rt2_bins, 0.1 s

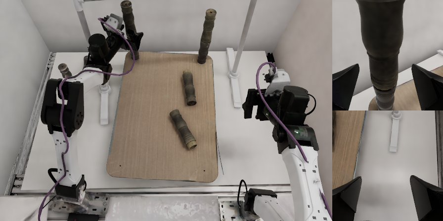R 306 -294 256, 85 12 -51, 14 -99 -1, 80. L 619 167 264, 88 -45 13, -46 -89 3, 86. Camera -141 -3 961, 50 1 -87, 5 -100 1

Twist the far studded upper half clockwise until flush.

0 128 128 128 128 128 128 26 128 129 128 128 129 134 10
